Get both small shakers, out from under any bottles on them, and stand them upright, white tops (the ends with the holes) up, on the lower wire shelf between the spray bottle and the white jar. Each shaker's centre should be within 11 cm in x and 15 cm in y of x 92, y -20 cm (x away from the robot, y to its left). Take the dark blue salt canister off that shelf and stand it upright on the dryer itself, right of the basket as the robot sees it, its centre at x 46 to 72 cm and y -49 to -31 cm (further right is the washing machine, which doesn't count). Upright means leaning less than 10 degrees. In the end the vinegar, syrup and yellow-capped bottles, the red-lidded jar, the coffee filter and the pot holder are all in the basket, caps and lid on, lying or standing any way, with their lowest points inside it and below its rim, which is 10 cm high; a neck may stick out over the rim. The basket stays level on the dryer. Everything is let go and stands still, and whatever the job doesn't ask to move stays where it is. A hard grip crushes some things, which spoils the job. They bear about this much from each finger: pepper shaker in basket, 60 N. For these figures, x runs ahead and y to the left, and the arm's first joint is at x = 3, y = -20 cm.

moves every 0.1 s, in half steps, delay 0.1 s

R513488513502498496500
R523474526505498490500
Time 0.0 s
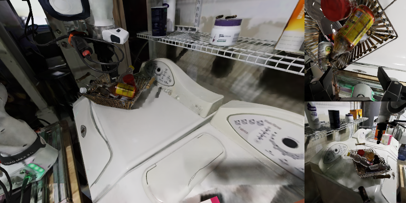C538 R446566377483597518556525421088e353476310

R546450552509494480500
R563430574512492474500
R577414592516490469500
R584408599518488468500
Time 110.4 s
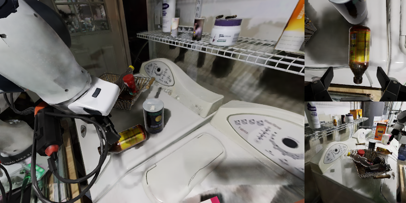C538 R461585319510594532549523416086e346477313

R495578496
R503580505
R509574515
R512568521
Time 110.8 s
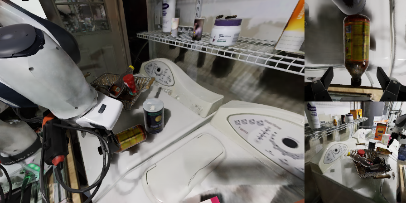C538 R459596318507595530547523415086e351476314

R510550517
R510544513
R509538511
R509536511501500495500
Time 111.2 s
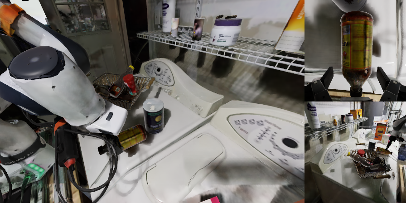C538 R460603320506595529547523415086e358475314

R508534509501500495500
R508530509500500493500
R507528508500498493500
R507528508500498493500
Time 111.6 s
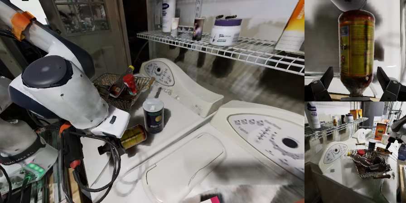C538 R461607322506595530546524414086e362475314

R504526507500498493500
R505524504500500493500
R504518502500500493500
R504512502500500493500
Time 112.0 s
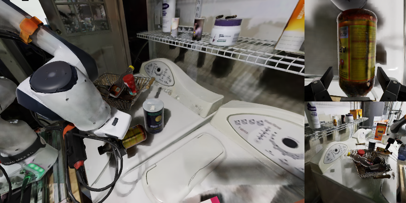C538 R461609322506595530546524415086e364475315

R503508501500498493500
R503508501500498493500
R501506502
R498504501
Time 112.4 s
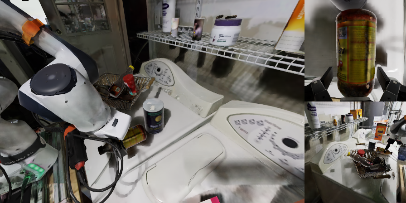C538 R462610322508595530547523415086e365475315

hold
hold
hold
hold
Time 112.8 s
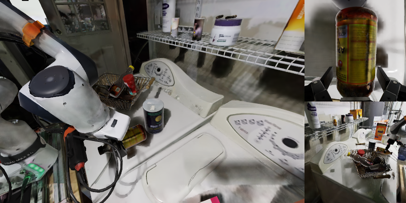C538 R461611322509595530548522415086e365475314

R501498502500500500460
R501498502500500500460
R501498502500500500460
R500498500500500500460
